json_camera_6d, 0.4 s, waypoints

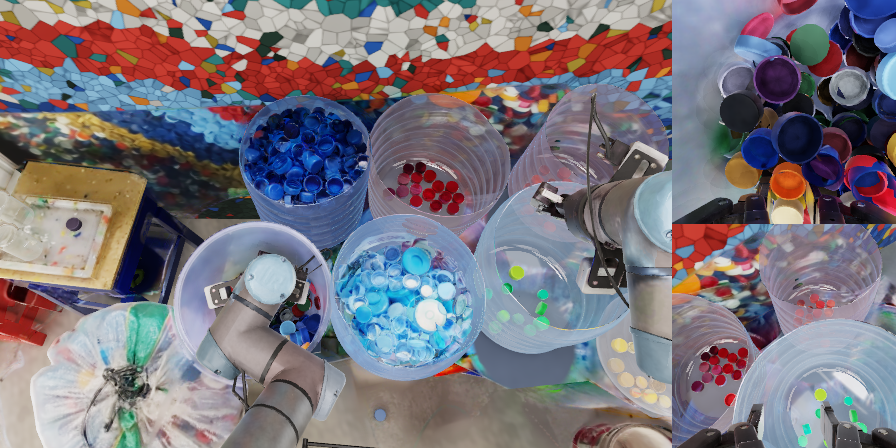R 346 -12 676, 12 -1 99, 85 51 -10, 49. L -181 135 949, -28 17 95, -22 95 -23, 32. Camera 1005, 0 -38 -92
{"right": {"position": [0.346, -0.012, 0.676], "rotation": [0.505, -0.861, -0.067, 0.854, 0.509, -0.104], "gripper": 0.049}, "left": {"position": [-0.181, 0.135, 0.949], "rotation": [0.935, 0.275, 0.225, -0.222, 0.947, -0.235], "gripper": 0.032}}

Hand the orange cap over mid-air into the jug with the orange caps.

{"right": {"position": [0.314, -0.009, 0.669], "rotation": [0.563, -0.824, 0.065, 0.826, 0.560, -0.067], "gripper": 0.050}, "left": {"position": [-0.177, 0.134, 0.949], "rotation": [0.935, 0.275, 0.226, -0.221, 0.947, -0.235], "gripper": 0.000}}
